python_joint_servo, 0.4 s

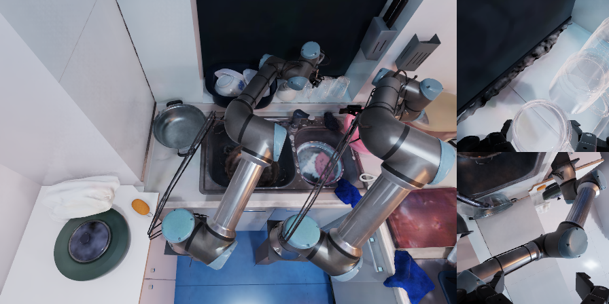R joints -122 -133 -62 -169 138 -160, 442 -418 242, -16 99 5, -90 -16 39, 87. L joints -116 -151 -35 -59 83 -165, 792 -361 79, 32 -29 -90, -68 -73 0, 68. Camera -168 42 1004, 48 1 -87, 4 -100 1
right.servo_j([-2.136, -2.313, -1.086, -2.953, 2.412, -2.789])
right.gripper.move(0.087)
left.servo_j([-2.027, -2.643, -0.604, -1.034, 1.452, -2.878])
left.gripper.move(0.068)

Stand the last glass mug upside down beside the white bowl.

left.servo_j([-2.027, -2.643, -0.618, -1.023, 1.452, -2.879])
left.gripper.move(0.027)
